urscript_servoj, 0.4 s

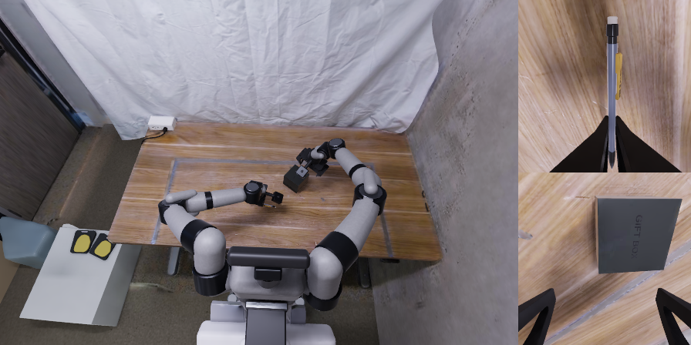R joints -75 33 -77 -60 -15 -32 -58, 529 -186 142, 8 8 -99, 62 77 11, 89. L joints -51 37 -74 -117 -23 58 -70, 385 47 72, 2 0 -100, -98 22 -2, 6. Camera -160 8 1196, 53 3 -85, 4 -100 -1
servoj([-1.3036, 0.5837, -1.3499, -1.0468, -0.2552, -0.5558, -1.0161]) # right
rq_move(2) # right
servoj([-0.8967, 0.6481, -1.2881, -2.0389, -0.3964, 1.0165, -1.2226]) # left
rq_move(238) # left

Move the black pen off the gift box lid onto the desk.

servoj([-1.2879, 0.5380, -1.3613, -1.0663, -0.2498, -0.4889, -1.0124]) # right
servoj([-0.8218, 0.6986, -1.3057, -2.0459, -0.4004, 1.0087, -1.1504]) # left
rq_move(253) # left
